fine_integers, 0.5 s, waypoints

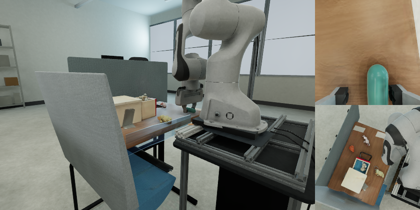R 223 -147 17, -3 2 -100, -4 -100 -1, 53. Camera -238 576 229, 68 -70 -22, -72 -70 0
22288,-14672,1683,-31249,662,481,5330

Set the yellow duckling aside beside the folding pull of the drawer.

21011,-6003,11925,-30073,951,7528,6160
